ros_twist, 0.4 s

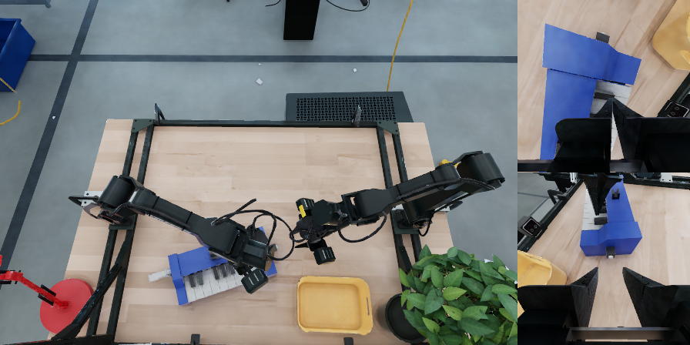R -87 -96 102, -21 66 -72, 96 28 -3, 36. L -157 48 92, -9 -18 -98, -83 -53 18, 0. Camera -293 -2 1013, 42 2 -91, 1 -100 -2

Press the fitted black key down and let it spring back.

right_twist: {linear: {x: 0.000, y: 0.000, z: 0.000}, angular: {x: 0.00, y: 0.00, z: 0.00}}
right_gripper: {position: 0.036}
left_twist: {linear: {x: -0.001, y: 0.004, z: -0.007}, angular: {x: 0.02, y: -0.01, z: 0.00}}
left_gripper: {position: 0.000}
